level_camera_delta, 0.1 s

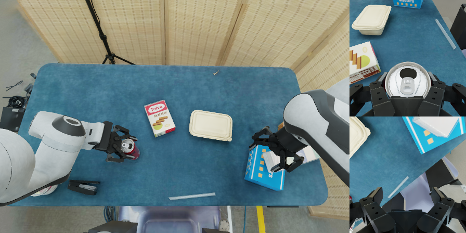R 304 610 120, -32 90 -28, 66 0 -75, 83. L -151 726 181, 74 67 -6, -8 0 -100, 61. Camera 840, 2 92 40, 100 -2 0

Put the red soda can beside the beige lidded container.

R500500500500500500501 L500497499500500500492
